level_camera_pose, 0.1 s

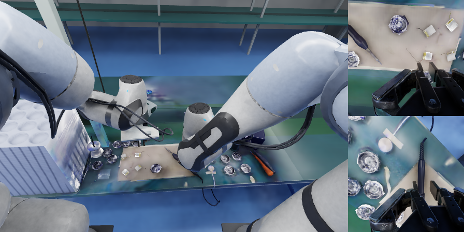R 96 699 395, 1 100 -1, -68 0 -74, 31. L -126 639 460, -1 100 0, -98 -1 -18, 19. Camera 742, 3 70 71, 100 -4 0
R524675349501600499432500426031 L468660365499600500402499482019

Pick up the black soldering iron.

R525678347501600499432500427031 L468660365499600500402499482020
